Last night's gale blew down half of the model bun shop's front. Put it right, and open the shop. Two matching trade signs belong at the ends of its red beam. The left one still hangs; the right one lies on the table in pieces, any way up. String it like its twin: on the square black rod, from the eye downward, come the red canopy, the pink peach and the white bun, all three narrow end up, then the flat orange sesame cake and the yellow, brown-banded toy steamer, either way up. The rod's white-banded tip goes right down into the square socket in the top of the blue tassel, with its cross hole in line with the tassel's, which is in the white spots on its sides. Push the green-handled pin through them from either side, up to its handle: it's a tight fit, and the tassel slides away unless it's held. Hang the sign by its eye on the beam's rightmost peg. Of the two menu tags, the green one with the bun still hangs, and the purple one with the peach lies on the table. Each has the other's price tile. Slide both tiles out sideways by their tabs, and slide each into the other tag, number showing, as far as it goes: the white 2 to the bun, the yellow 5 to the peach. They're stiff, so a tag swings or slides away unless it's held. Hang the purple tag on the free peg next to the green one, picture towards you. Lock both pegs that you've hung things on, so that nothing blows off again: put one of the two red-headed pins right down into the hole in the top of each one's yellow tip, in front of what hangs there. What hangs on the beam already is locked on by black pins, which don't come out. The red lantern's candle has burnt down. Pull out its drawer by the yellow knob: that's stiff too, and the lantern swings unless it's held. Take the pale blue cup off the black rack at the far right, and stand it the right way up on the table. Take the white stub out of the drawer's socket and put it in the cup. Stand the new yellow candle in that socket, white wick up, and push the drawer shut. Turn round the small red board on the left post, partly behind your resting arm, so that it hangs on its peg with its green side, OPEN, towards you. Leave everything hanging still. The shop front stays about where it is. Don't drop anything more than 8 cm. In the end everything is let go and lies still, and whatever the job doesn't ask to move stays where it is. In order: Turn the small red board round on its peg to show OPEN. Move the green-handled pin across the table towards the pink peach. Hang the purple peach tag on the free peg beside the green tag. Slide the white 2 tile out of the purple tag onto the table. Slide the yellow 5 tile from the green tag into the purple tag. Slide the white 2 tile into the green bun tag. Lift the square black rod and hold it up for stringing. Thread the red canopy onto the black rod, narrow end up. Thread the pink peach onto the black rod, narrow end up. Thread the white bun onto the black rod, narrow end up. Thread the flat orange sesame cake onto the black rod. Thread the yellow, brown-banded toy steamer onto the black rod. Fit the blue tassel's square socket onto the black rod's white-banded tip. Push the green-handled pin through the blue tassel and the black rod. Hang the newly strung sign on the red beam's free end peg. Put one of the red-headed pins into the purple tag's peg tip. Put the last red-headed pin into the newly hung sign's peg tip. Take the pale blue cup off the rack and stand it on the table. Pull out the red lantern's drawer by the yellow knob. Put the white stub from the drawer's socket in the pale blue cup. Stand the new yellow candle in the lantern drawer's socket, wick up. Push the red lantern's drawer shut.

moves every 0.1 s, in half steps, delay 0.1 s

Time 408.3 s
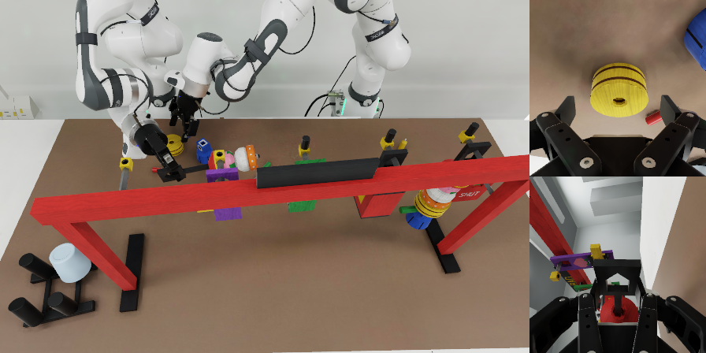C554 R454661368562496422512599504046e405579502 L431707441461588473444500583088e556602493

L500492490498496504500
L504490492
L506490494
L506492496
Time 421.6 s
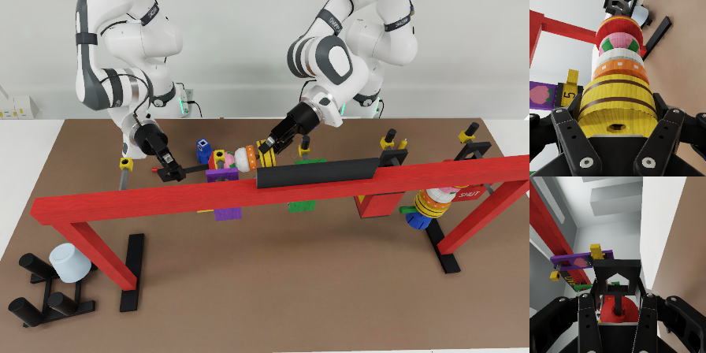C554 R454661368562496422512599504046e405579502 L502656378426530439496408460072e596582501

L486504498
L490504498
L492504498
L494502498
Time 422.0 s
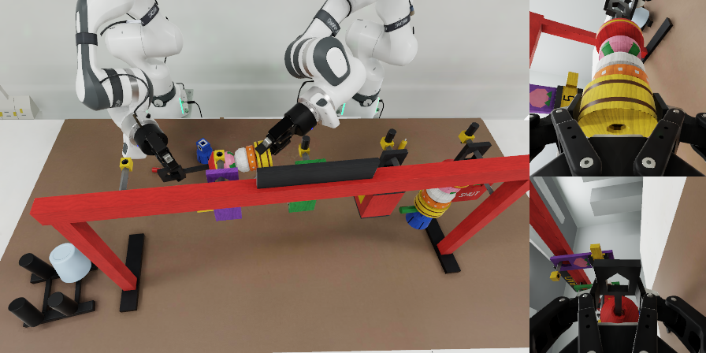C554 R454661368562496422512599504046e405579502 L501656377426529439496408461072e596582500

hold
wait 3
L490502500
L480502498
L460504493
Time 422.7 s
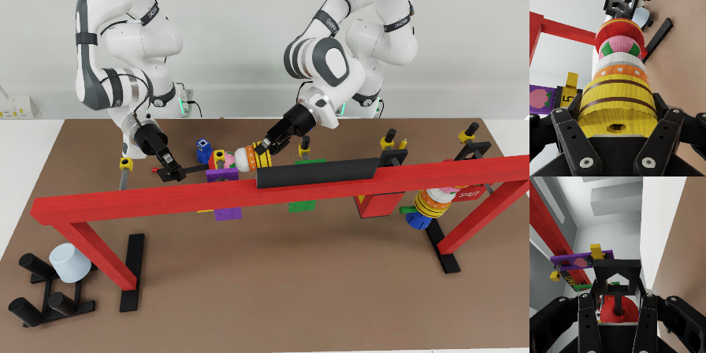C554 R454661368562496422512599504046e405579502 L500656377426529439496408460072e595582499

L442508491
L428510488
L422510486
L434510486
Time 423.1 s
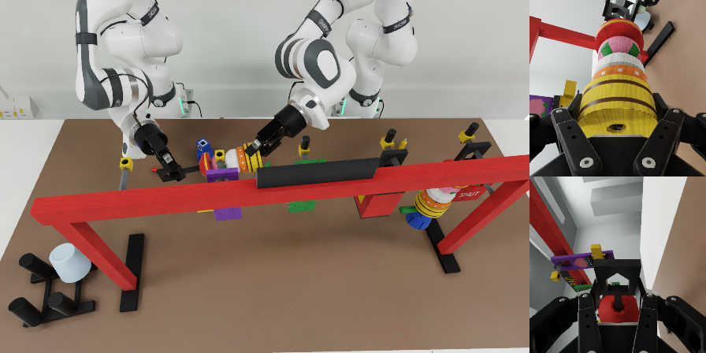C554 R454661368562496422512599504046e405579502 L493657376426529439496408461072e592584496

L446508487
L468504489
L484502492
L496500496
